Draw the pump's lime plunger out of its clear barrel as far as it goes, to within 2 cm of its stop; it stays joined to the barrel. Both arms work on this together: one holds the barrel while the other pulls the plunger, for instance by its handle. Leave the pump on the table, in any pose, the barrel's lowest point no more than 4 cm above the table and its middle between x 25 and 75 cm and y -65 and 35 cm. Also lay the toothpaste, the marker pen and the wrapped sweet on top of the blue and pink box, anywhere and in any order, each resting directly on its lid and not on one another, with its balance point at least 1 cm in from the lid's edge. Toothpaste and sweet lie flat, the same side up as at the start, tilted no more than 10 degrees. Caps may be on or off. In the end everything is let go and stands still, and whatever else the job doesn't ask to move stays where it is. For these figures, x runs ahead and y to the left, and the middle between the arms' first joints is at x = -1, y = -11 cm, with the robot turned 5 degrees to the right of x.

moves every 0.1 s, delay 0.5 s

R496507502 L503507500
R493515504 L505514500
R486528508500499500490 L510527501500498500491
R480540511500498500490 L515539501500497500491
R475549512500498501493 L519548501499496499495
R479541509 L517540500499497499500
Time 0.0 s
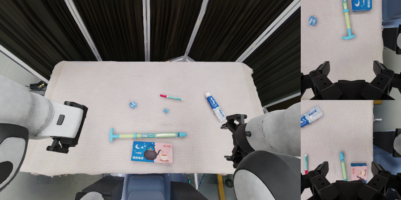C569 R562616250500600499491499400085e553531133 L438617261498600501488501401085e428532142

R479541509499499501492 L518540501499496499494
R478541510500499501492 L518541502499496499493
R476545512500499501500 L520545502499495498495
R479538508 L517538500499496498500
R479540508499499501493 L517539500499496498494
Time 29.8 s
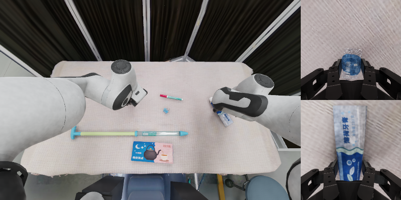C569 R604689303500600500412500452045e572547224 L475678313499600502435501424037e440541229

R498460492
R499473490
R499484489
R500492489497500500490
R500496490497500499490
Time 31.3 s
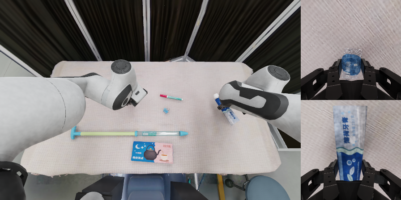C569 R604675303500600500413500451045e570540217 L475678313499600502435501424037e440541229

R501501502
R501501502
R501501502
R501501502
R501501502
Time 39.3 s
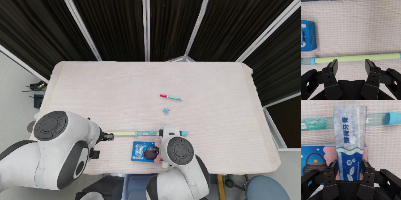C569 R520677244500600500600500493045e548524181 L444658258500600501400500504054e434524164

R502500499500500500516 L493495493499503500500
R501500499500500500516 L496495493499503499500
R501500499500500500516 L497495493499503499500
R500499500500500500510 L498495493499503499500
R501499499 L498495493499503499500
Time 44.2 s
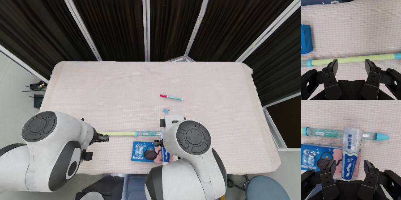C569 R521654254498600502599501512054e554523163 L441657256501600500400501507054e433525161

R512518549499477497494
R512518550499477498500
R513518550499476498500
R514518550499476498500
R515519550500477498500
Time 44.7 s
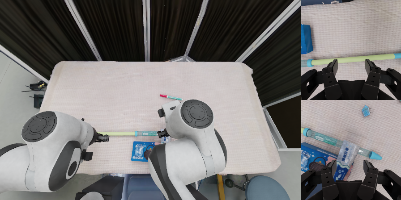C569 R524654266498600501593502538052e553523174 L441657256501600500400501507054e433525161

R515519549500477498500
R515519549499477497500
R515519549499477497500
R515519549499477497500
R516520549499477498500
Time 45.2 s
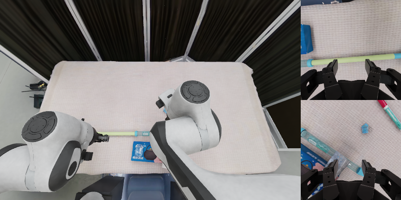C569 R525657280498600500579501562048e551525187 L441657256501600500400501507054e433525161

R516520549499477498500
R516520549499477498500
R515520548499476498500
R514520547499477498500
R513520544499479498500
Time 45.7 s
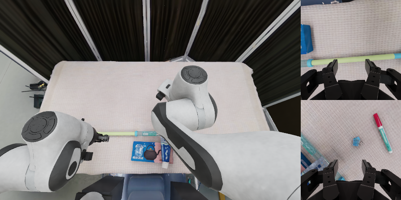C569 R528659294498600501560500580048e549529199 L441657256500600500400500507054e433525161

R512519537499483498500
R512518533499487498500
R511517529499490498500
R511515526499492498500
R510515523499494499500
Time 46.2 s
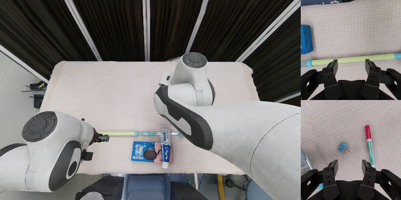C569 R531662309499600501535500594048e549534210 L441657256500600500400500507054e433525161

R511514521499494499500
R510514517499495499500
R511514517499496499500
R510514517499497499500
R511514517499497498500
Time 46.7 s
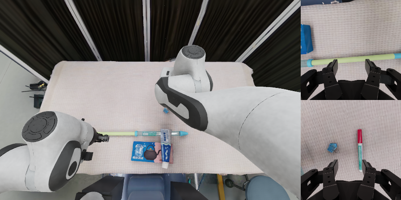C569 R532664315499600500527500596048e549538215 L441657256500600500400500507054e433525161

R510514515499497498500
R510513513500497498500
R510513511
R510513509
R510512509
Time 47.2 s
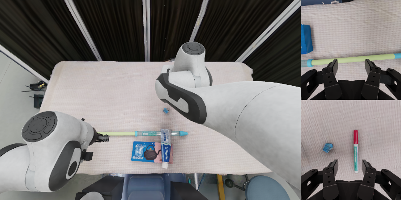C569 R532664319499600500524500597048e549540218 L441657256500600500400500507054e433525161

R510512509
R508511508
R505509506
R502505504
R499501502
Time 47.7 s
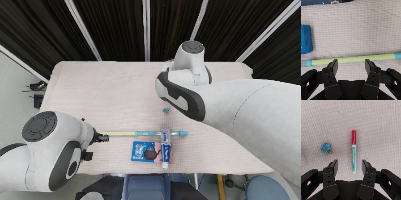C569 R533665320500600500523500597048e550541220 L441657256500600500400500507054e433525161

R498498501
R498497500
R499498500
R500498499
R501499498
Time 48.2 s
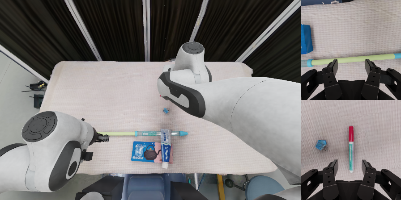C569 R535668322501600499522501598048e550543222 L441657256500600500400500507054e433525161

R501499498
R501499498
R501499498
R501499497
R501499497
R501499497
R501499497
R501499497
R501499498
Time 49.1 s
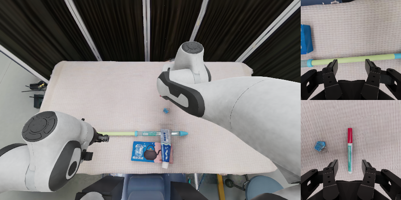C569 R535668322500600500522500598048e550543222 L441657256500600500400500507054e433525161

R501499499
hold
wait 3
R498507501
R497514501
R497523502
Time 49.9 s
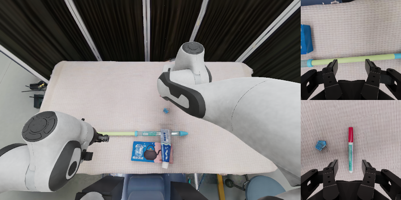C569 R535667322500600500522500598048e550543222 L441657256500600500400500507054e433525161

R496532503
R496538505
R495542506
R496543506
R496542507
R496538507
R496534508
R496524509
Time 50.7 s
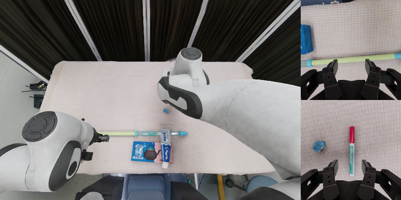C569 R535677320500600500521500598048e550546225 L441657256500600500400500507054e433525161

R497515510
R497509511
R497506512
R497506511500501500460
R497507510499501500460
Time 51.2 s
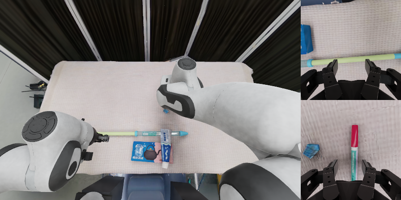C569 R535687319500600500521500598048e550550229 L441657256500600500400500507054e433525161

R497508508499501500460
R497507505499501500464
R498505502499501500473
R498501500499500500482
R499493499499500500485
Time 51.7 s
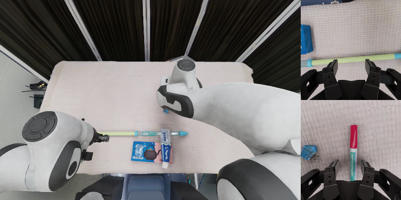C569 R535688321500600501521499598035e550552231 L441657256500600500400500507054e433525161

R499485498499500500485
R500471497499500500485
R501458497
R502456495
R502457493
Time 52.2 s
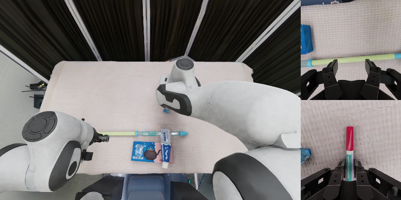C569 R534689323500600501522499598015e550553232 L441657256500600500400500507054e433525161

R503469491
R503480490
R504488489
R504492489
R504492489
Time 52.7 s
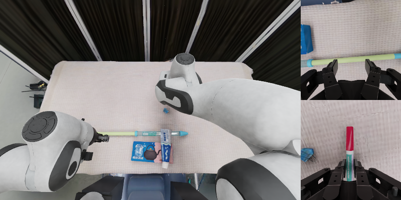C569 R533680325501600501522499598015e550551230 L441657256500600500400500507054e433525161

R503492489
R503491490
R502492491
R501493494
R500496496
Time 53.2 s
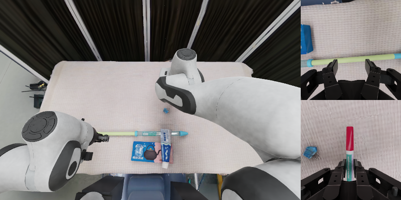C569 R533678325501600500522499598015e550548228 L441657256500600500400500507054e433525161

hold
hold
R500503502
R500503503
R500502503
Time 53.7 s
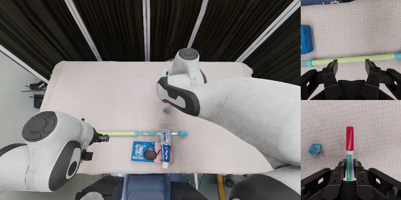C569 R534675322500600500522500597015e551547226 L441657256500600500400500507054e433525161

R500502503
R500502503
R500502503
R500502503
R500502503
R500502503
R500502503
R500502503
R500501503
R500501503
R500500503
R500500502
hold
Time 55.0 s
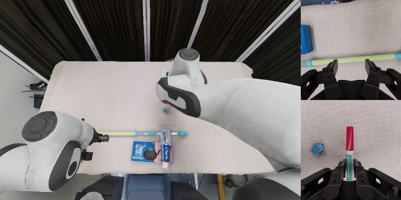C569 R534676321501600500522500597015e551546226 L441657256500600500400500507054e433525161

hold
hold
hold
R497495493500501500490
R495490487500502500490
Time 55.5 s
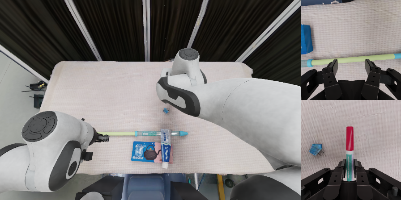C569 R534676322500600500522500598015e551546225 L441657256500600500400500507054e433525161

R491481476500508500490
R487473465500514500490
R484468456500519500490
R482467452500522500490
R483470449500523500490
R485474448499524500490
R487479447499524500490
R488482447500524500490
R488486447500524500490
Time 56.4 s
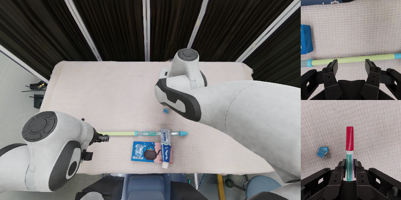C569 R530669316500600500537500593015e550541219 L441657256500600500400500507054e433525161

R488488448501524500490
R487491449501524500490
R487493449501524501490
R487494449501525501490
R487494450501525501490
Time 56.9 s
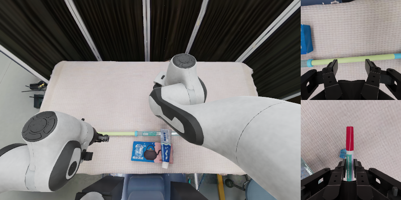C569 R525664303501600499557501582015e548535210 L441657256500600500400500507054e433525161

R487494450501525500490
R487493450502524500490
R486494450502524500490
R487494450502524500490
R487494450502524501490
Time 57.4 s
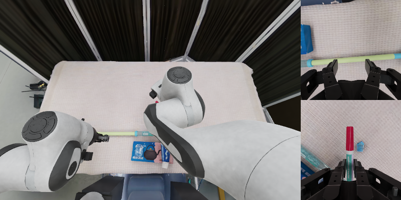C569 R520664289500600498577501564015e547530201 L441657256500600500400500507054e433525161

R488494450502524501490
R488494451502524501490
R488494451501524500490
R488495451501524500490
R489495451502525500490
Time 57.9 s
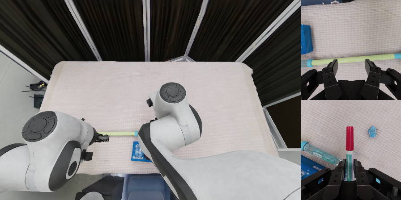C569 R514664276501600498591500541015e547527192 L441657256500600500400500507054e433525161

R489496452502524500490
R490497452502522500490
R491501453502518500490
R492505454502515501490
R494514459502510501490
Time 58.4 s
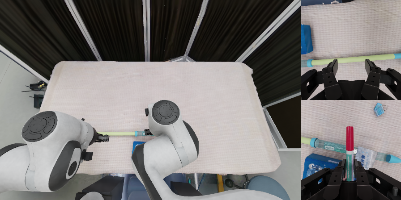C569 R508663260501600498599500513015e548525182 L441657256500600500400500507054e433525161

R496519465502507500490
R500517474502505500490
R501519481501505500490
R501520487501504500490
R501521489500504500490
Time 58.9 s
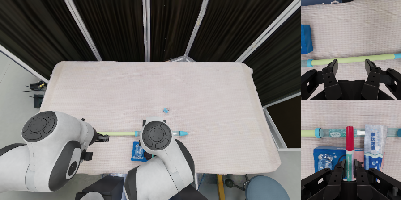C569 R503665248500600498600500497015e548524176 L441657256500600500400500507054e433525161

R500521490500503500490
R501517491
R502515493
R502514493
R503514494501503499490
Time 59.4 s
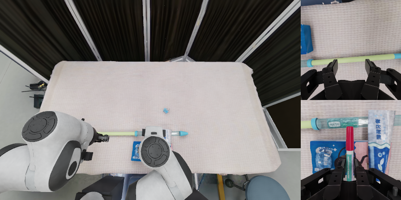C569 R502670243499600500600501495015e546524177 L441657256500600500400500507054e433525161

R503514494501503499490
R504513494500503499490
R504510494
R504507495
R504504496
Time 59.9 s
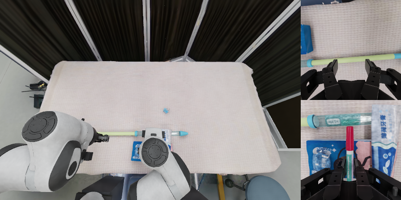C569 R502675242499600499600501495015e544525182 L441657256500600500400500507054e433525161

R504503497
R503503497501502499517
R503503496501502499517
R503502496501501500517
R502501496500501500508
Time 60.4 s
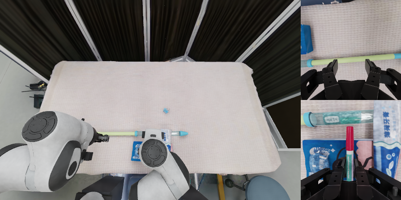C569 R502677242499600499600501495015e544526185 L441657256500600500400500507054e433525161

R501500498
hold
hold
hold
R500490500
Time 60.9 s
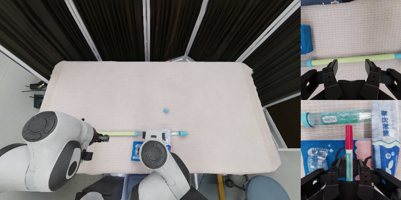C569 R503678241500600500600500493032e543526185 L441657256500600500400500507054e433525161

R500481500
R500464500
R501448499
R501438499
R499434497
R499445495500497500500
R499457493499497501500
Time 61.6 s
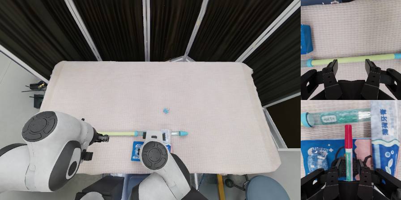C569 R502676241500600500600500491032e545525181 L441657256500600500400500507054e433525161

R499473493498497501500
R499485493497497501500
R499492493497497501500
R498495493497497501500
R498495493497497501500
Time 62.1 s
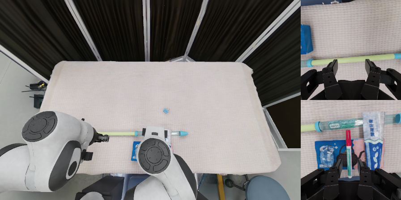C569 R503658243501600502599499490032e550523165 L441657256500600500400500507054e433525161

R498495493497497501500
R498495494497497501500
R498495497
R499496499
R499498501
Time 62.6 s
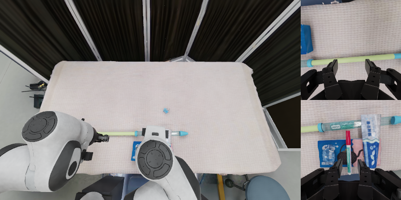C569 R503655242501600502600499491032e553524160 L441657256500600500400500507054e433525161

hold
hold
hold
hold
hold
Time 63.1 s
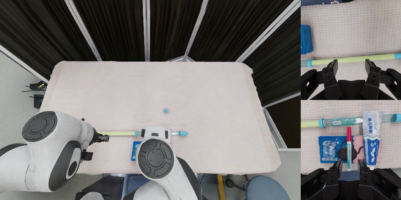C569 R503654241500600500600500493032e554524159 L441657256500600500400500507054e433525161

hold
hold
hold
hold
hold
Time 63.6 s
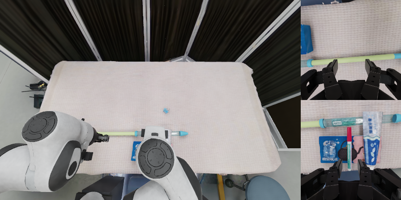C569 R503654241500600500600500493032e554524159 L441657256500600500400500507054e433525161

hold
hold
hold
hold
hold
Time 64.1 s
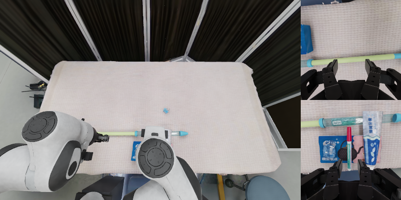C569 R503654241500600500600500493032e554524159 L441657256500600500400500507054e433525161

done
